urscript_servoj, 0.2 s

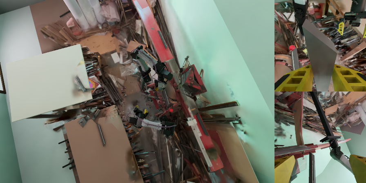R joints 149 98 61 -51 50 -69, -185 -50 98, 37 67 -64, -67 67 31, 87. L joints -61 57 56 -52 39 36, 24 43 228, -34 -71 -62, -92 39 6, 27. Camera -248 -97 1397, 7 17 -98, 93 -36 0
servoj([2.6038, 1.7018, 1.0591, -0.8931, 0.8755, -1.2029]) # right
rq_move(21) # right
servoj([-1.0717, 1.0030, 0.9824, -0.9073, 0.6885, 0.6297]) # left
rq_move(182) # left

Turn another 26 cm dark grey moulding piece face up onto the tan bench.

servoj([2.5893, 1.5993, 1.0250, -0.9409, 0.9525, -1.2891]) # right
rq_move(24) # right
servoj([-1.2045, 1.0178, 0.9014, -0.6156, 0.7482, 0.4629]) # left
rq_move(255) # left
